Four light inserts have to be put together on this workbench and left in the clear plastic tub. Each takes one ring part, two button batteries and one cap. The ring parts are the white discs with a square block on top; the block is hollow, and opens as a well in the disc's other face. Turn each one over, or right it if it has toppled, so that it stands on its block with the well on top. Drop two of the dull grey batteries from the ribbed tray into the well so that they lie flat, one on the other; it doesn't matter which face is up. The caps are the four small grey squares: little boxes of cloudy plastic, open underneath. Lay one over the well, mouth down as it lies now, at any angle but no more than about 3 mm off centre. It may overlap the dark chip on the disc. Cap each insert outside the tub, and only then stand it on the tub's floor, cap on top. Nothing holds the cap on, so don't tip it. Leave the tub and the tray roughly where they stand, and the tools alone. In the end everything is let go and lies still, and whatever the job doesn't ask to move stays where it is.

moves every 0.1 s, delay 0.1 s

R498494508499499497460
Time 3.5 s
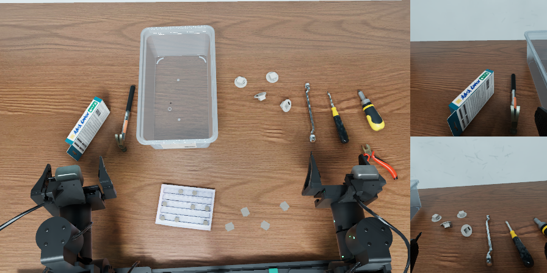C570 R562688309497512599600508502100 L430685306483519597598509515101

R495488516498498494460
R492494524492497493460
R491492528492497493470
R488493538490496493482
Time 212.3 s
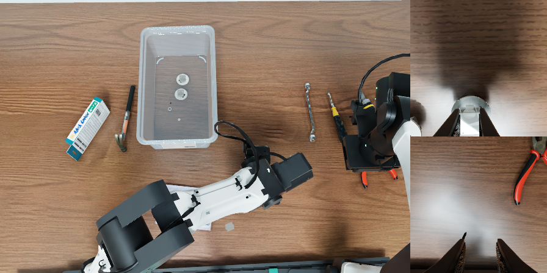C570 R575698307500600498600500502025 L522725300499598522600502496016

L500499500500500499532
L500499500499500500517
hold
L501498500
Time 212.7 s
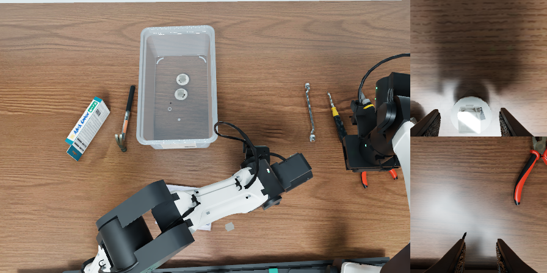C570 R575698307500600498600500502025 L522726300499598522600502496046

L502498500
L502498500
L503498500
L503503500
L503509499
L502508499
L501505499
L500503498
L500502499
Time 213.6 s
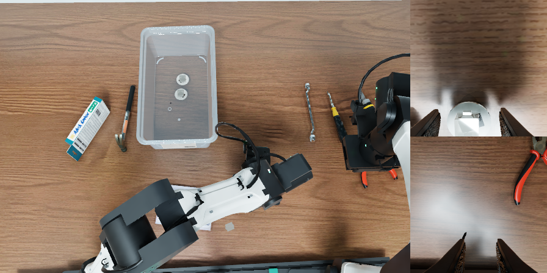C570 R575698307500600498600500502025 L522728300499598522600502496046

L500502499
L500502499
L500502498
L500502498
L499502498
L499502498
L499502498
L500501498
L500501499
hold
L501500499500500499482
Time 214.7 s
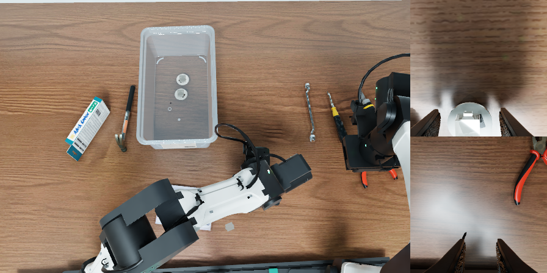C570 R575698307500600498600500502025 L522728300499598522600502496046

L501500499500500500482
L500500499499500500491
hold
hold
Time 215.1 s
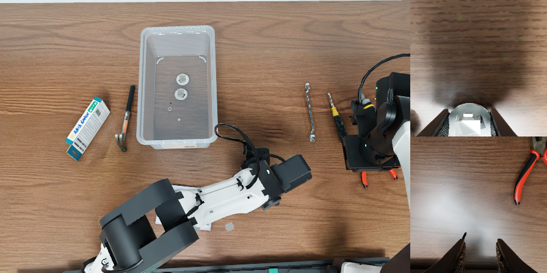C570 R575698307500600498600500502025 L522728300499598522600502496032

hold
L501498499
L501498499
L506477502501500497500
L512456505503500494500
L513434506503500493500
L516416508505500490500
L513408509506500489500
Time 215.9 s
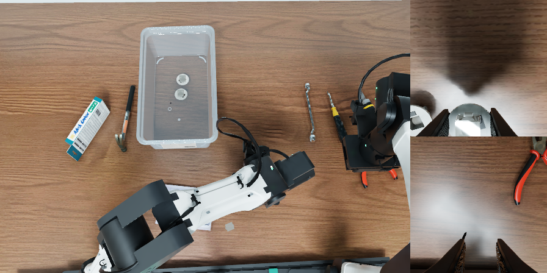C570 R575698307500600498600500502025 L521720299495598519600506496032

L508411510505500490500
L495422521505500492500
L484432533505500493500
L469456545504499495500
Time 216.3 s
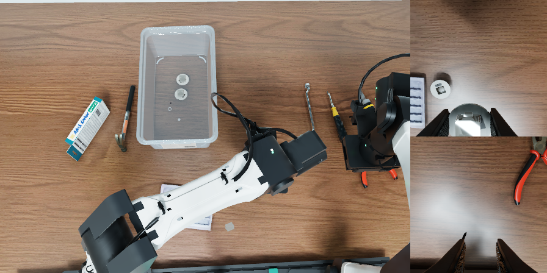C570 R575698307500600498600500502025 L521698302498598521600503496032

L461475549503500496500
L461485553503501497500
L463487555503502497500
L464488554503503497500
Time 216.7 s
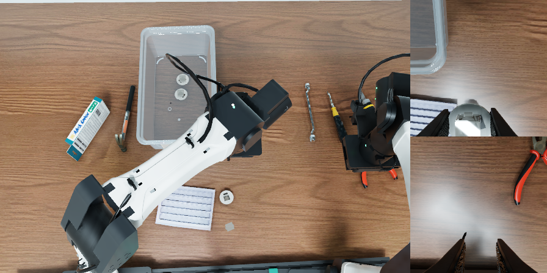C570 R575698307500600498600500502025 L508693319498598521600502501032

L464488555503503497500
L463492554502503498500
L461495552501503499500
L463499552502504499500
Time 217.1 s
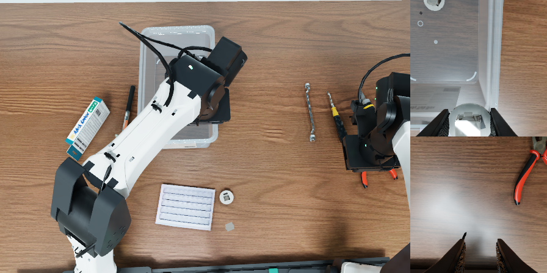C570 R575698307500600498600500502025 L493693336499598521600501503032

L466503553503504498500
L472524540502504499500
L477542528500503500500
L486554510497503501500
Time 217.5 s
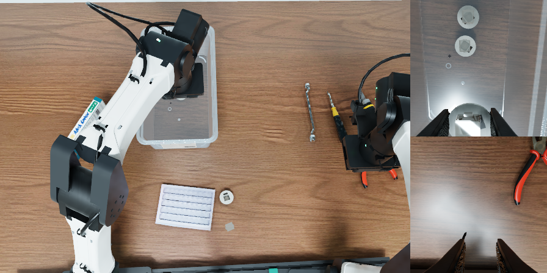C570 R575698307500600498600500502025 L482698353499597524600500503032

L493561500496503501500
L497558496497502500500
L498552496
L498538497
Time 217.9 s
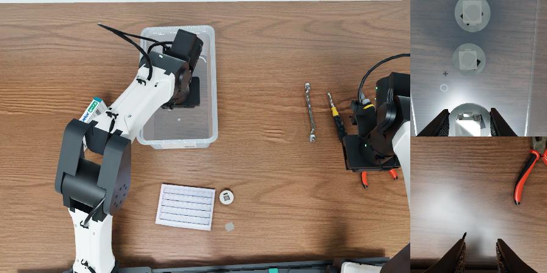C570 R575698307500600498600500502025 L480718354499597522600501501032

L498526498
L498512499
L498504501
L498501501
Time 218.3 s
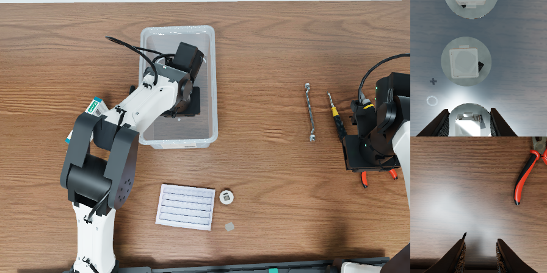C570 R575698307500600498600500502025 L479726353499598521600501501032

L499501501
L499501501
L499501501
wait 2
L498501501
L498500501
hold
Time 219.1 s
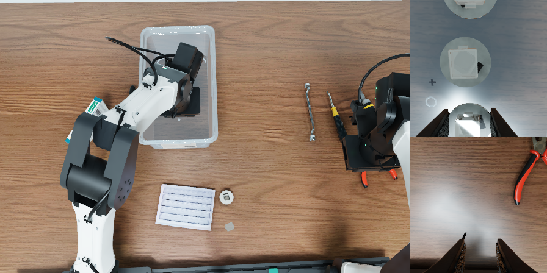C570 R575698307500600498600500502025 L479727353499598521600501501032

hold
hold
L501491504502500499517
L502483508504500498517
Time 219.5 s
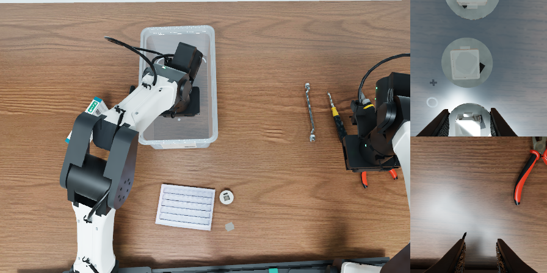C570 R575698307500600498600500502025 L479727353499598521600501501035

L503472509504500498510
L503461510505500498500
L506444511506500498500
L507431510508501497500
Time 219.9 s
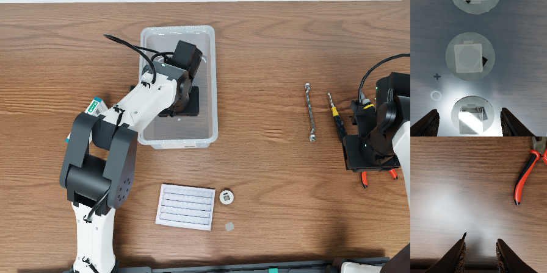C570 R575698307500600498600500502025 L479725352498598518600502501048

L509412507509502497500
L510399503510504497500
L517411482507513498500
L523431460504521499500
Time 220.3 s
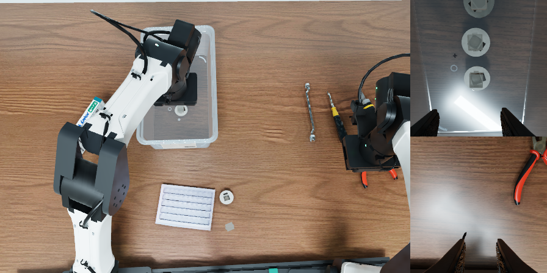C570 R575698307500600498600500502025 L478706351498599516600502499048

L533461442501530500500
L537482435500536501500
L534495434498535502500
L531497439498534501500
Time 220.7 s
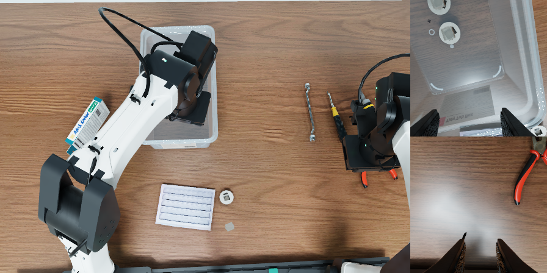C570 R575698307500600498600500502025 L487696333500599513595504471048

L529495442499532500500
L528494443499531500500
L529495437498533500500
L529497430497535501500
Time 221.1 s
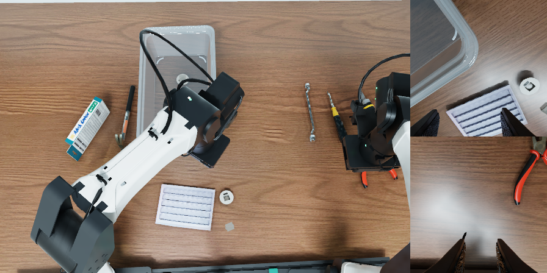C570 R575698307500600498600500502025 L495699313500600507580504440048

L529499426496536501500
L529501426496537501500
L527519435495533501500
L525536442495529501500
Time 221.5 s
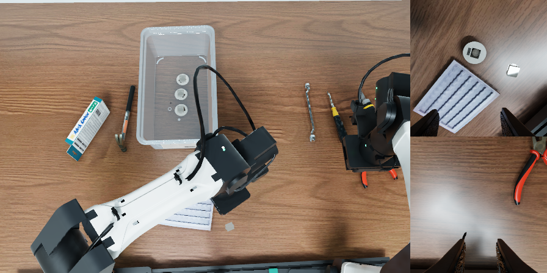C570 R575698307500600498600500502025 L504703290498600501551502414048

L515552464497517501500
L505562480497506502500
L497550490498500503500
L496533492
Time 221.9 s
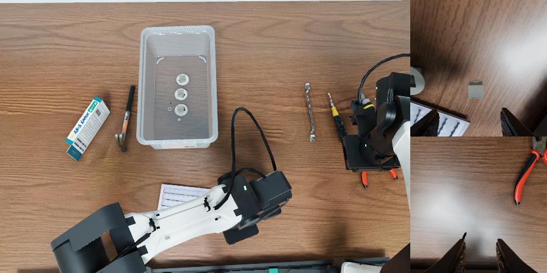C570 R575698307500600498600500502025 L509721279498600499534500406048

L501513495499501500500
L502503495500503499500
L502500495500503499500
L502499495
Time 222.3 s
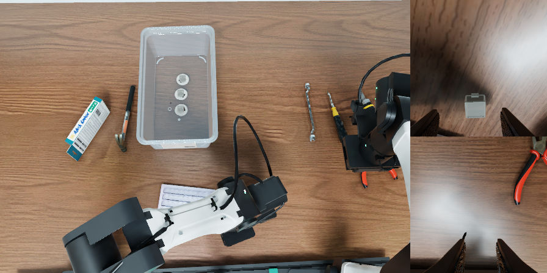C570 R575698307500600498600500502025 L508727279496600498534500406048

L502498497
L502497499500501499500
L502497499
L502497499
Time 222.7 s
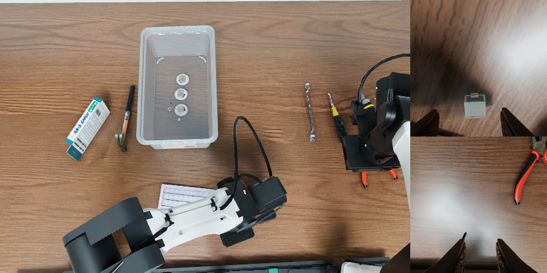C570 R575698307500600498600500502025 L508727279496600498533499406048

L502497498
L503497498
L503497498
L503497498
L503497498
L503497498
L502497498
L502497499
L502498500
L502498500
L502498500
L502497500
L502497500
L502498500
L502498500
L502498500
L503503499499500499481
L504508498498500498481
L504508498498500498491
L499508497
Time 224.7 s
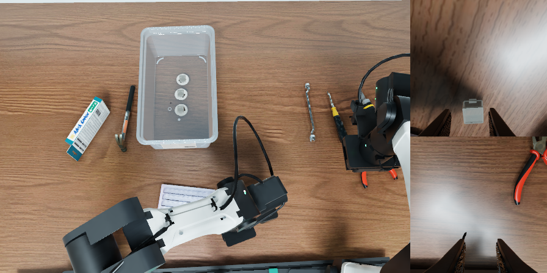C570 R575698307500600498600500502025 L510728279499600498533498406030

L496506497
L497505497
L497505498
L497505498
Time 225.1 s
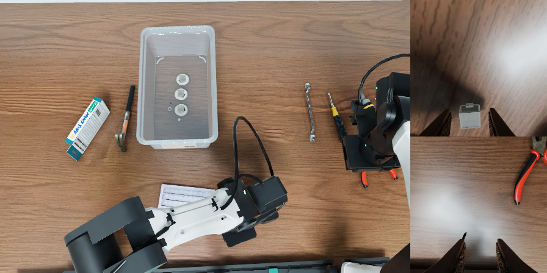C570 R575698307500600498600500502025 L510728278499600497533497406030

L497505498
L497505498
L497505498
L497505499
L497504499
L498502499
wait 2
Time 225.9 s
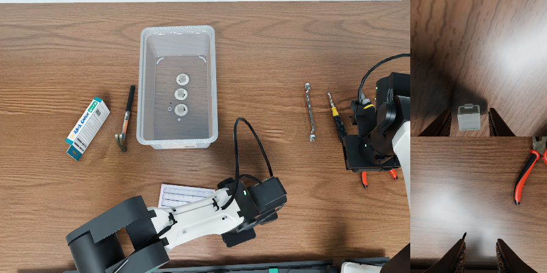C570 R575698307500600498600500502025 L509729278499600496533497406030

L499501500500500501482
L499501500500500501482
L499501500500500501491
hold
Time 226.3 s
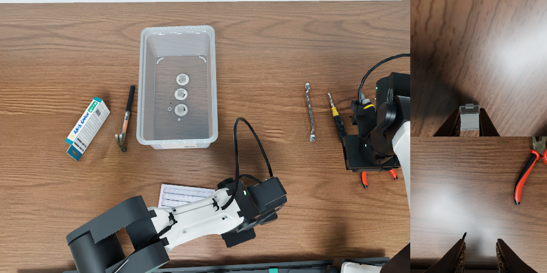C570 R575698307500600498600500502025 L509729278498600496533497406016

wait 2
L499499501500500500506
L499498501
L504478511502495498500
L509458520504490496500
L508460546505480496500
L506468568507472496500
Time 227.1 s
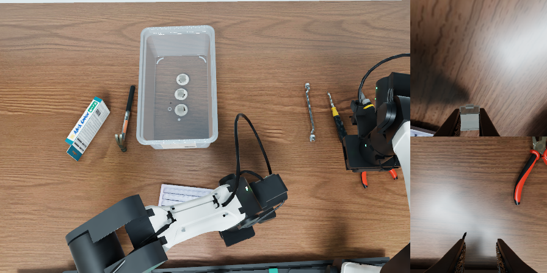C570 R575698307500600498600500502025 L508725280495600494537497407016

L501485559506475498500
L500501540505483500500
L500503519504491501500
L503497512504495499500
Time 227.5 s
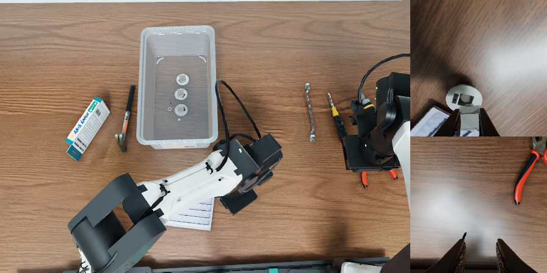C570 R575698307500600498600500502025 L508722294497600496556498417016

L507492514506496497500
L509492515506497496500
L503497508503499498500
L496501501500502500500
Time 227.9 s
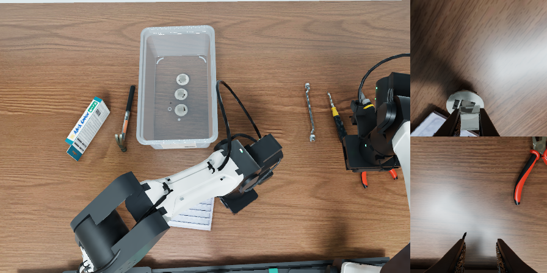C570 R575698307500600498600500502025 L509723295498600497557499418016

L496501500
L496501501
L497500502
L497500502
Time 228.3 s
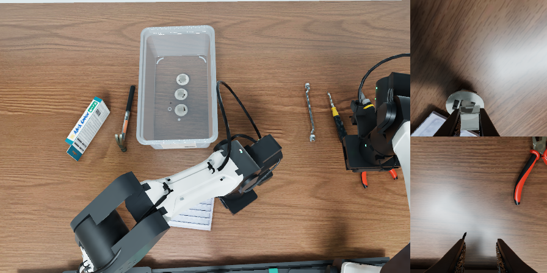C570 R575698307500600498600500502025 L509723295497600497556499417015

L497500503
L498499503
L498499503
L498499503
L498499503
L498499503
L498499503
L498499502
L499499502
hold
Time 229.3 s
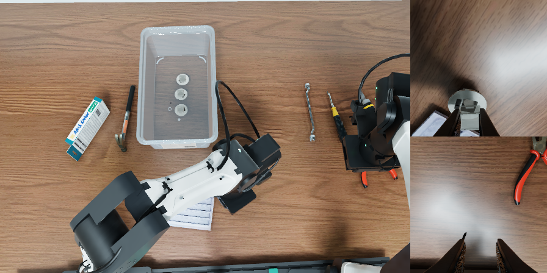C570 R575698307500600498600500502025 L508724295497600496556499417015

L500498502
L500499501
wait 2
L501498501
L501498501
L501501502
L502504502
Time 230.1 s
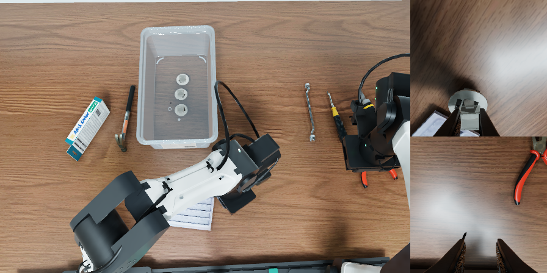C570 R575698307500600498600500502025 L508724295497600496556499417015

L501504501
L499503500
L499503499
L499502500
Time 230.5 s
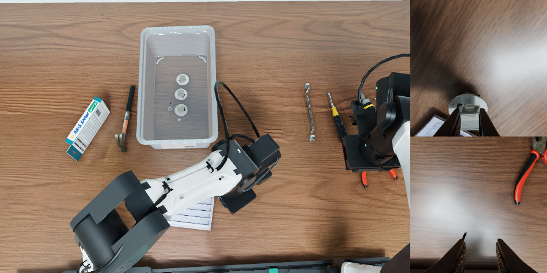C570 R575698307500600498600500502025 L508724295498600497556499417015

L499502500
L499502500
L500502500
L499502500
L499502500
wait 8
L500500500500500500532
L500500500500500500532
L501500500500500500517
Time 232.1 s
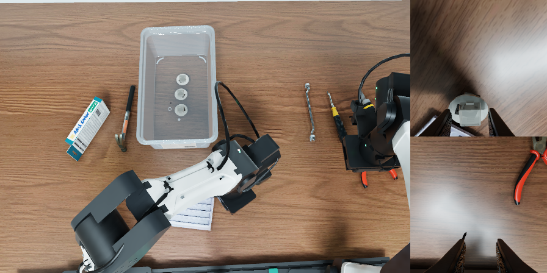C570 R575698307500600498600500502025 L508725295498600497556499417038

hold
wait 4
L501506500
L501512500
L499511499
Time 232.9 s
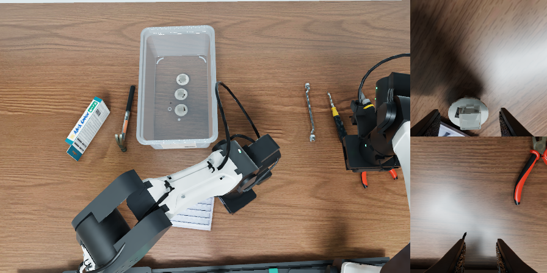C570 R575698307500600498600500502025 L509726296498600497556499417046

L497507497
L499502499
hold
hold
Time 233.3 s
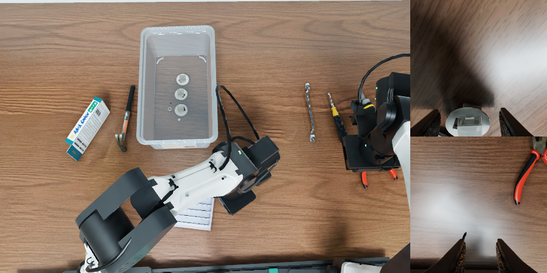C570 R575698307500600498600500502025 L508728295498600497556499417046

L499501499500500500482
L499501499500500500482
L499501499500500500491
hold
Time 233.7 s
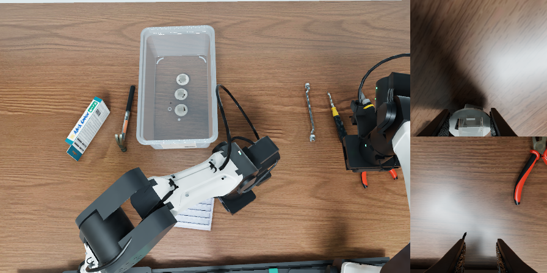C570 R575698307500600498600500502025 L508728296498600497556499417032

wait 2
L499499499
L499498499
L503479502501500498500
L508459506503500496500
L509438508504499495500
L513420513506499491500
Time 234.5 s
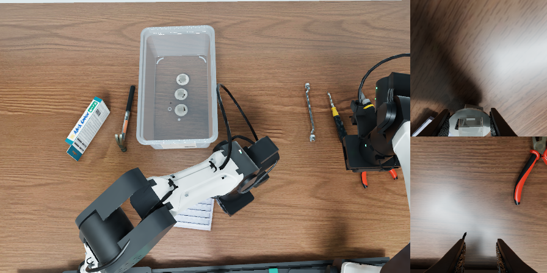C570 R575698307500600498600500502025 L507725294494600494556498417032

L505417522507491491500
L495422529507484493500
L483442541506475496500
L476458549505470497500
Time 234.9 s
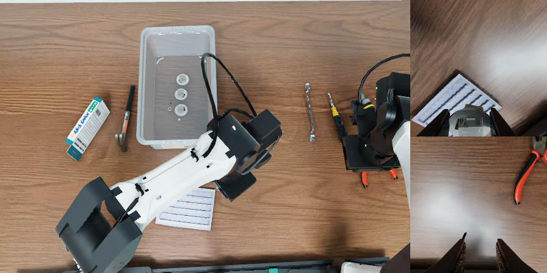C570 R575698307500600498600500502025 L505704300497600496563499423032

L470467555504467498500
L468472556503465499500
L469477554503466499500
L469478553503466499500
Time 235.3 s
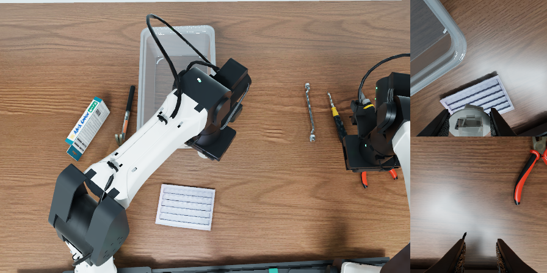C570 R575698307500600498600500502025 L495695317499600496586499449032

L469479553503466499500
L468480554503465500500
L470497551504467500500
L473512549505470500500
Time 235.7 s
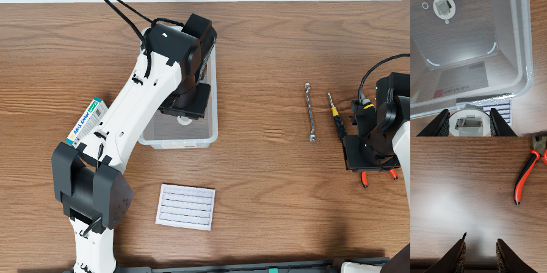C570 R575698307500600498600500502025 L484690335500600497598499482032

L483531527502479500500
L492542511501487499500
L497555495497493500500
L499560491495496501500
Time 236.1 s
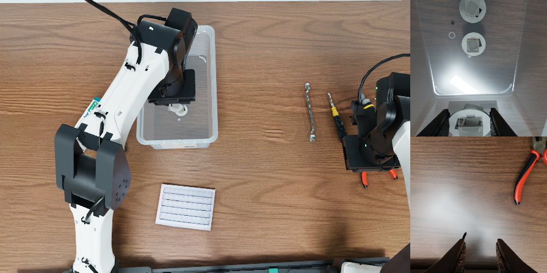C570 R575698307500600498600500502025 L478703345501600499600499502032

L500554494497497501500
L500552495497498501500
L499539494497501501500
L500525495498503500500
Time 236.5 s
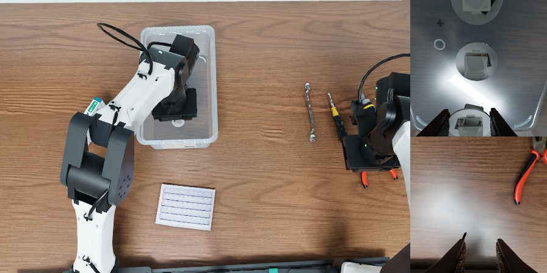C570 R575698307500600498600500502025 L478722343500600497600500503032

L501511498
L501503499
L501501499
L501501499
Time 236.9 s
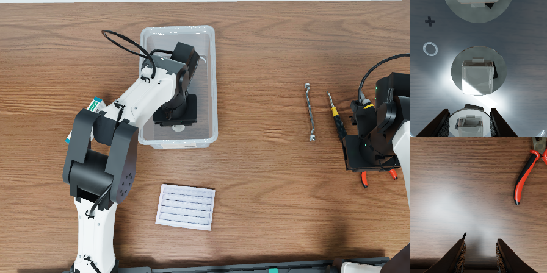C570 R575698307500600498600500502025 L478726343500600497600500502032

hold
hold
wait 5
L502492503502500500517
L504484507504500499517
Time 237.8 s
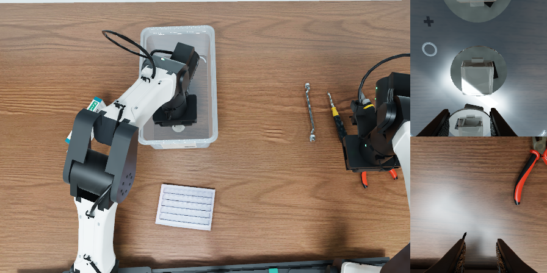C570 R575698307500600498600500502025 L478727343500600496600500501035

L504472508504500498510
L504460509505500498500
L503442505507500498500
L501428500508500497500
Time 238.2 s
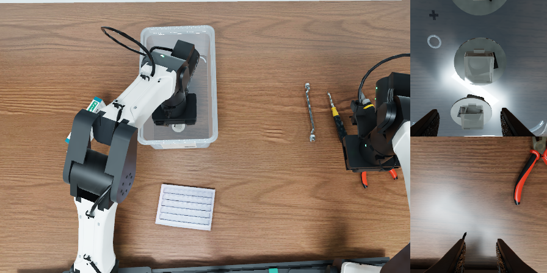C570 R575698307500600498600500502025 L477724342499600494600501501048

L499413495509500497500
L498405495511500496500
L499421497511500496500
L500441499510500497500
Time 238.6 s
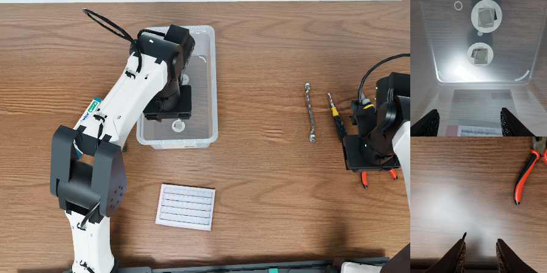C570 R575698307500600498600500502025 L476703337499600494600501501048

L501463501507500497500
L502475502506500498500
L502478503506500498500
L502479503506500498500
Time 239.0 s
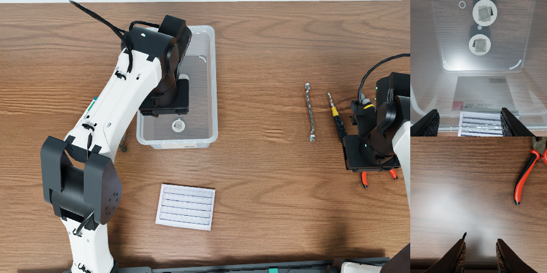C570 R575698307500600498600500502025 L475696336500600495600501501048

L502487502504500499500
L501496500502500499500
L501496501
L500496499
L501495499
